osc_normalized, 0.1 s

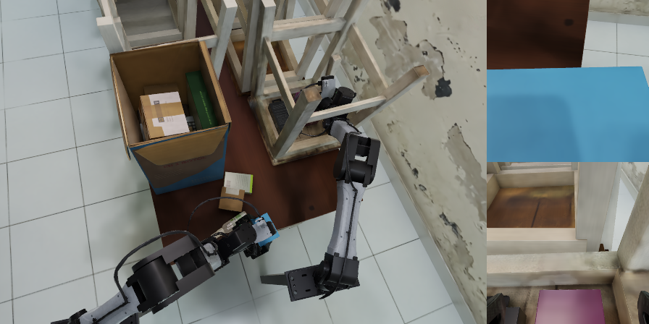R 673 -498 150, 92 10 -39, 10 -99 -2, 90. L 176 -182 118, 23 -76 -60, -96 -29 0, 83. Camera 61 13 1082, 35 -17 -92, -19 -97 11

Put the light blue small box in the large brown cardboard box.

[0.000, 0.000, 0.000, 0.000, 0.000, 0.000, -0.85, 0.015, 0.019, 0.062, -0.007, 0.001, 0.033, -0.57]
